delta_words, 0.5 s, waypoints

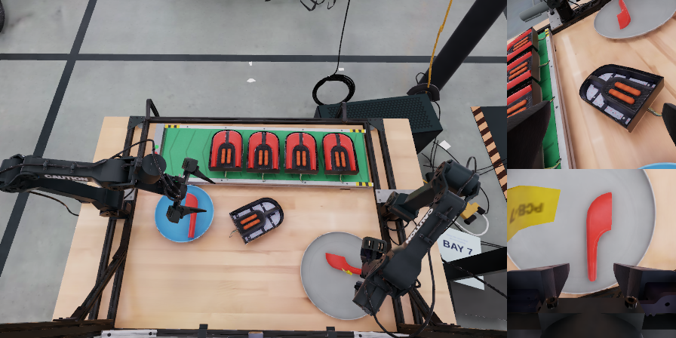R 318 948 98, 3 99 11, 25 -11 96, 60. L -135 829 289, 87 49 -10, -30 36 -88, 79. Camera 1034, 0 91 41, 100 0 0

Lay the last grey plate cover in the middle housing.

R right 0 tipaway 0 open 1 L left 36 down 19 away 1 tipnear 24 ccw 10 tipright 11 open 1
